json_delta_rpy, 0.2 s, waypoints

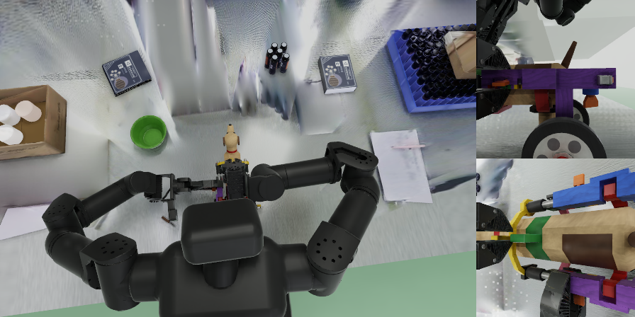R 349 -25 185, 51 1 -86, -1 100 0, 12. L 281 23 131, 1 -100 -1, 3 1 -100, 23. Camera 43 -41 1224, 30 -1 -96, -4 -100 -1

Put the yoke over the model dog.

{"right": {"position": {"x": -4.1, "y": 8.8, "z": -1.0}, "rotation": {"roll": -8.6, "pitch": -4.1, "yaw": -4.5}, "grip": 0.00}, "left": {"position": {"x": 2.7, "y": 0.6, "z": -2.1}, "rotation": {"roll": 0.0, "pitch": 1.5, "yaw": 0.0}, "grip": 0.00}}
